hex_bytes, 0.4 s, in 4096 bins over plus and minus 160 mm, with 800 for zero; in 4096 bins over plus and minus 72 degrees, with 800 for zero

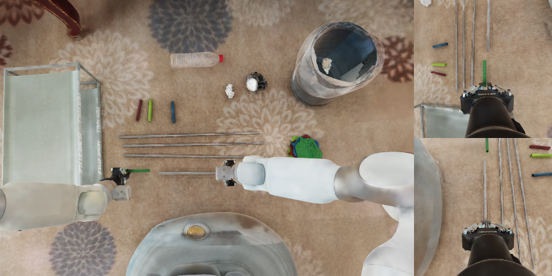R 70 1029 6, -26 97 0, 0 0 100, 6. L -295 1021 12, 9 95 31, 4 30 -95, 11. Camera 1063, 1 99 14, 100 -1 0

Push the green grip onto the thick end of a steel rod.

7FC7FC805800800800FFF88B842826807806821FFF
